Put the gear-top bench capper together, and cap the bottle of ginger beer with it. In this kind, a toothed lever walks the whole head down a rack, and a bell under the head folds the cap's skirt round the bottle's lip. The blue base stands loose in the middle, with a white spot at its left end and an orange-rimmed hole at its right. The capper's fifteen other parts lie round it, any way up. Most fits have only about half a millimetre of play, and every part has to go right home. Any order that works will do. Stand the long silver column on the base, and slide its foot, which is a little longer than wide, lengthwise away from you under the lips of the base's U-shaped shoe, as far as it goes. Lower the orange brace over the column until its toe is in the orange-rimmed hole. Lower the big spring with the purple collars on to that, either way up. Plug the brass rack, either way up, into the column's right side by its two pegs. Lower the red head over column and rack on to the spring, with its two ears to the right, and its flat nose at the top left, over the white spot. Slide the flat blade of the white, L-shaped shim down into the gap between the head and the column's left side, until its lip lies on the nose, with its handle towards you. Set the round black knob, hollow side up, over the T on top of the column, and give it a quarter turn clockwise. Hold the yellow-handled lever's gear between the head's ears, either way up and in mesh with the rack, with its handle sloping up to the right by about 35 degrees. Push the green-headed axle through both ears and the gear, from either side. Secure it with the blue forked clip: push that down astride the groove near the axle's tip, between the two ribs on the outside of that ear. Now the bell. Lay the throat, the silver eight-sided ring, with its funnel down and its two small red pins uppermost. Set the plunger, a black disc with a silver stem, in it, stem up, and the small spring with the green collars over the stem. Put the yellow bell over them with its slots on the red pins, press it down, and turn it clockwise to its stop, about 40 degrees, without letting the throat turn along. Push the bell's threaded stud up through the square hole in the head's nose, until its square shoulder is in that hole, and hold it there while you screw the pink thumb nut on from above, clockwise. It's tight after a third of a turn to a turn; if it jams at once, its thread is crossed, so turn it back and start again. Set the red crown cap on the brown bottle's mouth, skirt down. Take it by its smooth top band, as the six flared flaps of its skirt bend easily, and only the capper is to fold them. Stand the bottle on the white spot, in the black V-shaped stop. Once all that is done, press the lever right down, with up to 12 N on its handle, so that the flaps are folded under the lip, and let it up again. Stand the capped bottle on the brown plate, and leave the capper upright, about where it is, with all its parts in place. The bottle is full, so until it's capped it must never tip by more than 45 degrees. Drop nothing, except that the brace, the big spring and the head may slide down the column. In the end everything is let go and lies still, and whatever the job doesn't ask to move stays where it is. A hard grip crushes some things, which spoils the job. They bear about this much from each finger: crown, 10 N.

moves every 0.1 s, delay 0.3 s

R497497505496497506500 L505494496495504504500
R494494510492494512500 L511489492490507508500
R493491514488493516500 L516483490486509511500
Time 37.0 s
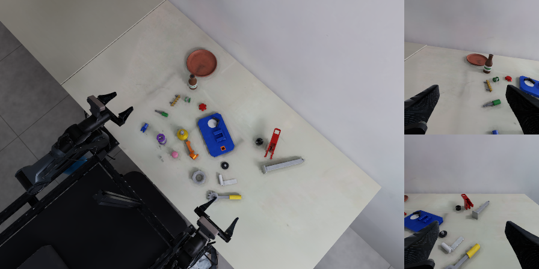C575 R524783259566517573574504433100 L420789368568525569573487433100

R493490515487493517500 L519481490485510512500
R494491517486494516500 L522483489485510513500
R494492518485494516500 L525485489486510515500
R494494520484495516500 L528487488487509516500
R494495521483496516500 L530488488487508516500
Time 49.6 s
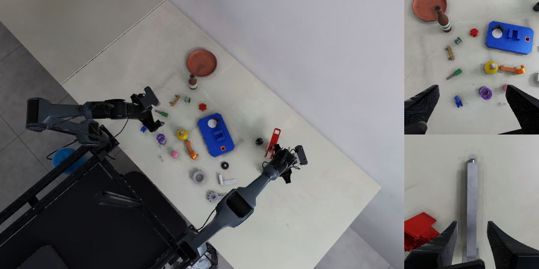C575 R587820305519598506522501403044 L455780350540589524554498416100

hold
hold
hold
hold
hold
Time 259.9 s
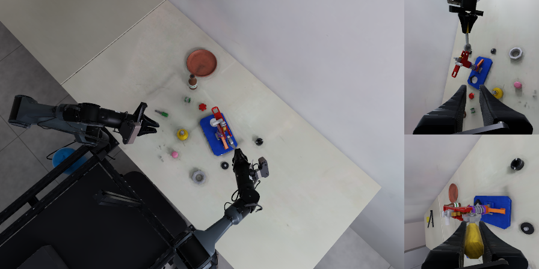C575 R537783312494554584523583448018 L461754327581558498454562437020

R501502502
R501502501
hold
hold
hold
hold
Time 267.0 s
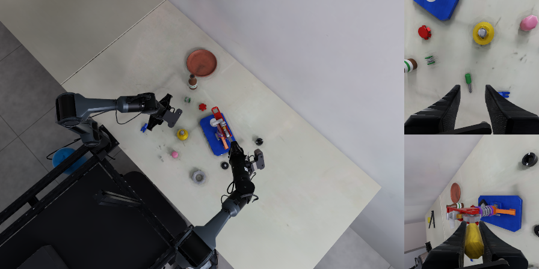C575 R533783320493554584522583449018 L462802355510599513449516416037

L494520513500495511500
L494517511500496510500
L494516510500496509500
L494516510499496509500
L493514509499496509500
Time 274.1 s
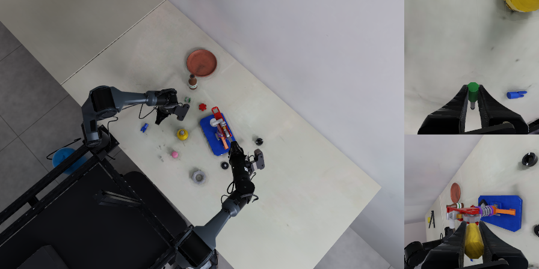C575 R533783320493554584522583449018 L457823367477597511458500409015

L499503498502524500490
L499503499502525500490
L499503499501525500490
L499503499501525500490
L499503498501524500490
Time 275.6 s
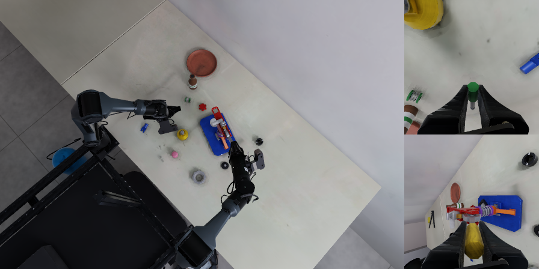C575 R533783320493554584522583449018 L458822363495597523402500478016

L500503497501525500490
L500504497501524500490
L500504497501525500490
L499509498501517500490
L499513499501509500490
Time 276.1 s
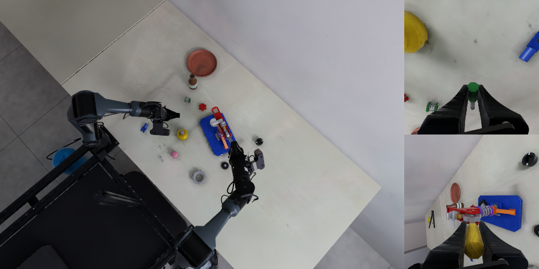C575 R533783320493554584522583449018 L458822361503597524401500511016

L498514500
L498515501
L497516501
L497516501
L497516501
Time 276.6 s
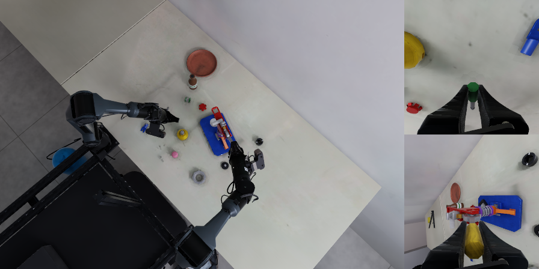C575 R533783320493554584522583449018 L458824361508597524404501528016

L496514501
L496511501
L496509500
L496507500
L496507500
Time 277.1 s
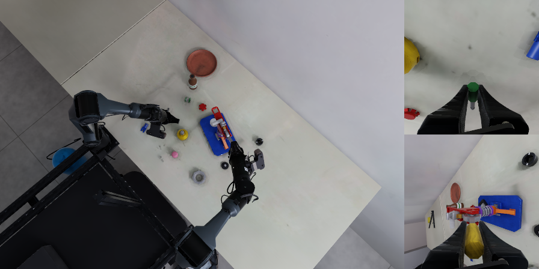C575 R533783320493554584522583449018 L458827361509597524404501529016

L496507500
L496507500
L497506500
L498503500
hold
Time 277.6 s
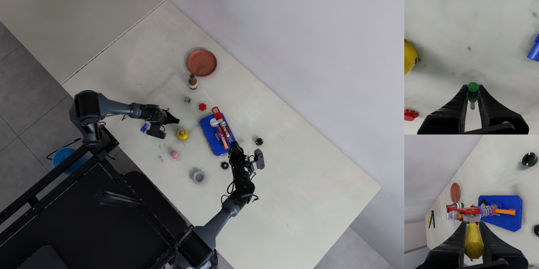C575 R533783320493554584522583449018 L458828361508597524404501529016

hold
hold
L500503500
L500505501
L500507500
L500507499
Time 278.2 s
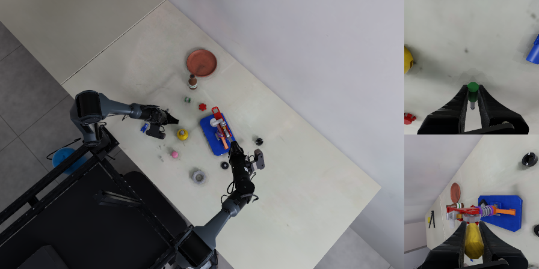C575 R533783320493554584522583449018 L457829361508597524404500529016

L501504499500500500514
L501502499500500500510
L501500499500500500507
hold
hold
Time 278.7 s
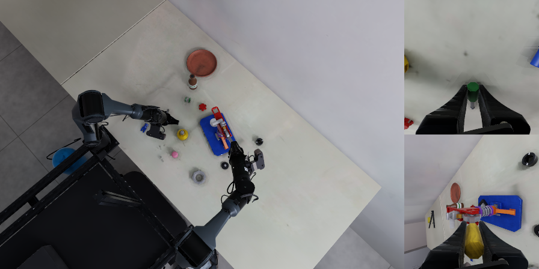C575 R533783320493554584522583449018 L457831361507597524404500529021

hold
L500490497
L499481495
L498472493
L498468492
L500476494
L500486497
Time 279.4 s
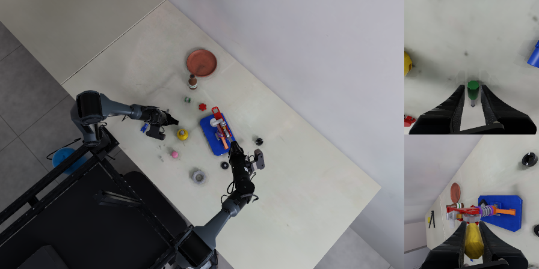C575 R533783320493554584522583449018 L457829360508597525404500529025

L501493498
L501495499
L502495499
L502495499
L501495499
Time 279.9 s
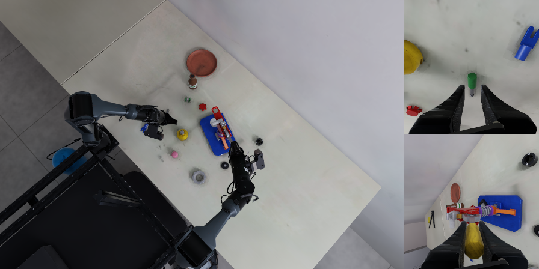C575 R533783320493554584522583449018 L456823359507597525404500529025

L501497499
hold
hold
hold
hold
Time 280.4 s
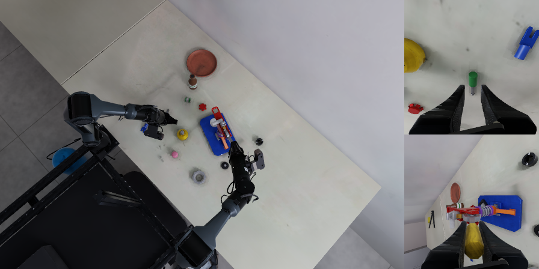C575 R533783320493554584522583449018 L457822358508597524404500529025

L500500500499493498500
L500500500498485495500
L500500500497479493500
L500500500497476491500
L499501500497475491500
L498502500497475491500
L497503500497475492505
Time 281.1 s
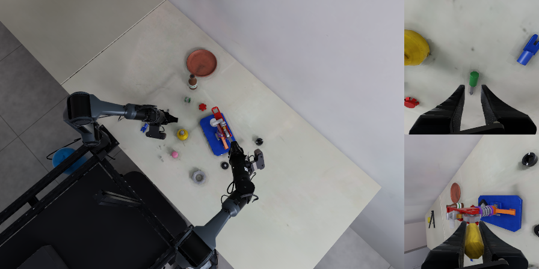C575 R533783320493554584522583449018 L457821358509597524401505515025

L498503500497475492505
L498503500497475491500
L498503501497476491500
L499502501498477491500
L499502501498477492500
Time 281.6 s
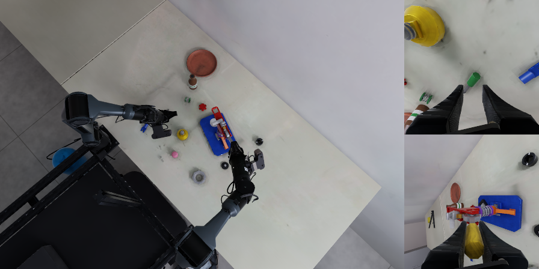C575 R533783320493554584522583449018 L457821358511597524403516480029

L499502500498477491500
L499502500498477491500
L499502500498477491505
L499502500497477491505
L499502500497477491500
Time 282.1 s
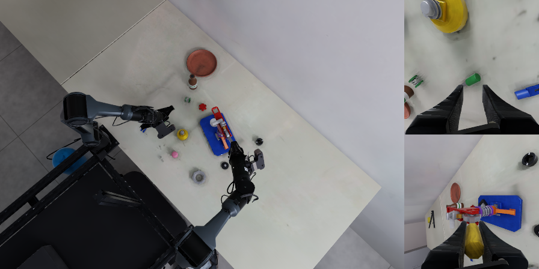C575 R533783320493554584522583449018 L457821358514596525418525448029

L499503500497477491500
L499503500498477491500
L499502500498477491500
L500502500498476491500
L500502500497477491500
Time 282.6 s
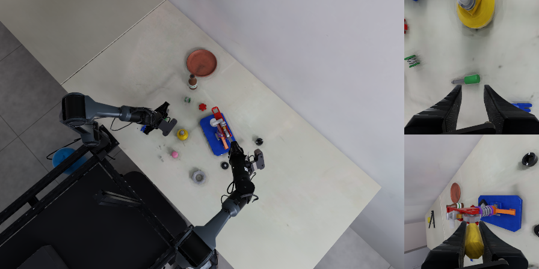C575 R533783320493554584522583449018 L456821358516595526443531424034

L499502500497477491505
L499502499497477491505
L499502499498477491500
L499502499498477491500
L499502500498477491500
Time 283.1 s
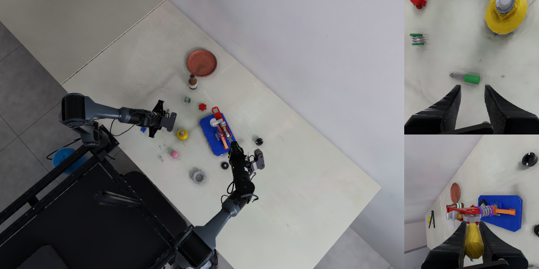C575 R533783320493554584522583449018 L456821358517594529475533409037

L498502500497477491500
L498502500497477492500
L497503500497477492500
L497503500498477492500
L497503501498477492500
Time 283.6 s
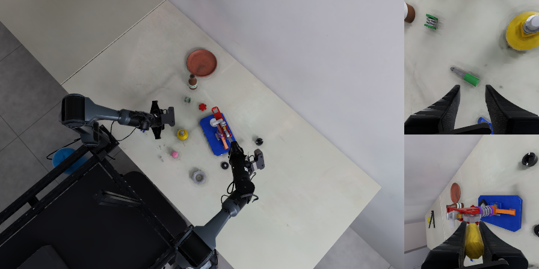C575 R533783320493554584522583449018 L457821358518593532511531405038

L496503501498476493500
L495504501497476494500
L495504501497476494500
L496504501498477493500
L498504501498477493500
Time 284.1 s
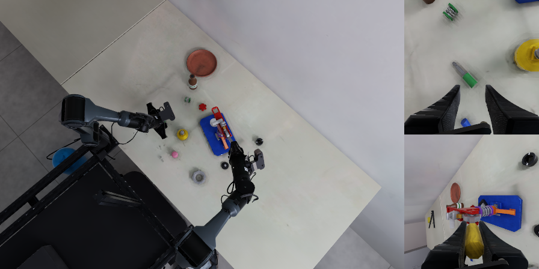C575 R533783320493554584522583449018 L457820357519592534545523414038

L498503501498477493500
L498503502498476493500
L499503502498476493500
L500502502498476493500
L500502502498477493500
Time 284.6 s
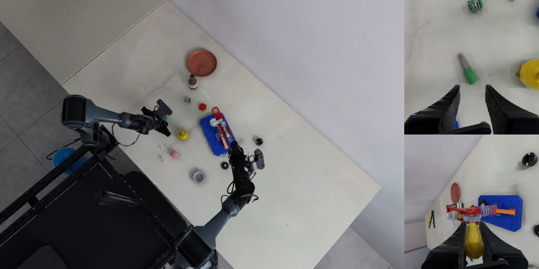C575 R533783320493554584522583449018 L456821357517592536573514433038

L500502501498477493500
L499503501498477493500
L499503501499484495500
L499503501500491498500
L499503501500497500500
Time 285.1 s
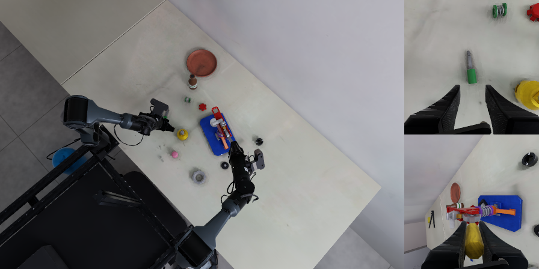C575 R533783320493554584522583449018 L456821357514591538592503460038

L499503502
L500503502
L500503502
L500502502
hold
hold
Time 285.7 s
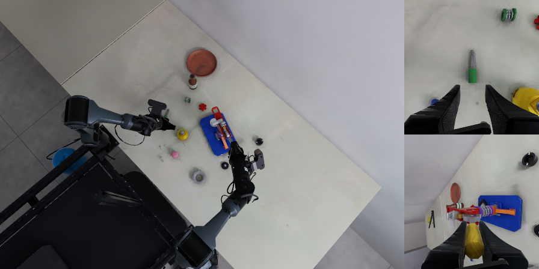C575 R533783320493554584522583449018 L456821357513591539595499470038

hold
L502508504501499499492
L503514507502499499492
L504518508501499499495
L502517507
L500514505
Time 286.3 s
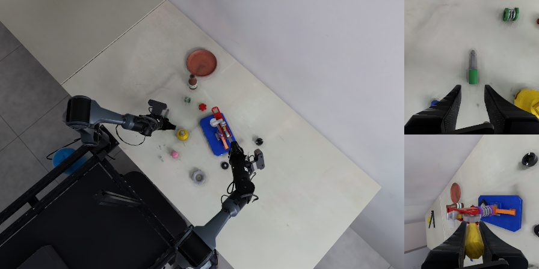C575 R533783320493554584522583449018 L456822358512591540596500471033

L497512505
L497512504
L496511503
L496510502
L496510502
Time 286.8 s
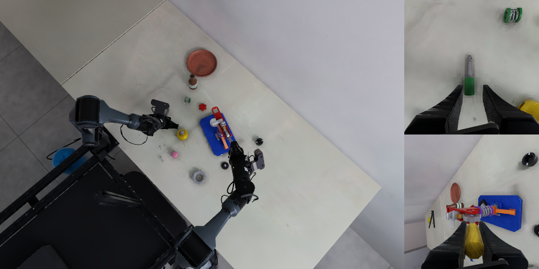C575 R533783320493554584522583449018 L458827360513590541596499471030

L496510503
L496508502
L496505500
L495503499
L495503499
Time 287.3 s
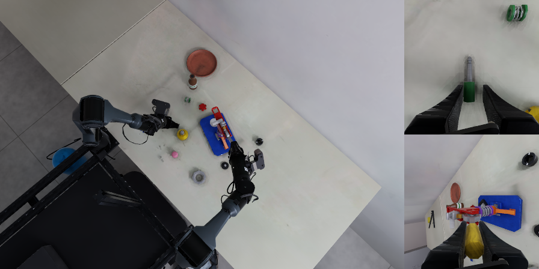C575 R533783320493554584522583449018 L458830362513590541596499471030

L495503499
L495503499
L496502500
L497502500
hold
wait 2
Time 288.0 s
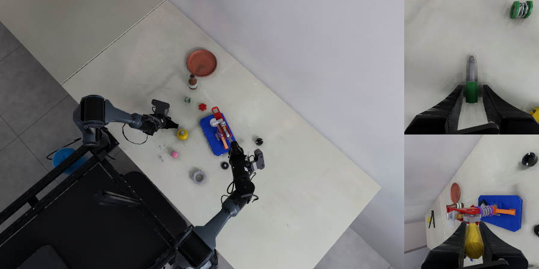C575 R533783320493554584522583449018 L457831362513591540596500471030

hold
L500500500501500500470
L500499500501500500470
L500500500501500500485
L500500500500500500486
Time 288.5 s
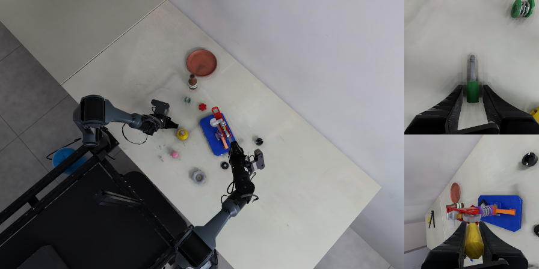C575 R533783320493554584522583449018 L457832362513591540596500471023

L500500500500500500486
L499495500
L499490500
L499478500
L499467500
L501473500
